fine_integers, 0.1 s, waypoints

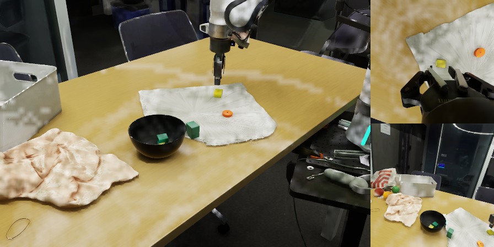R 538 7 67, 0 0 -100, -27 96 0, 55. Camera 122 1175 606, 37 -78 -51, -90 -43 0
53815,668,6740,-4249,31109,35,5461

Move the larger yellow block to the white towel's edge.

53397,1210,5105,-4159,31123,10,5562
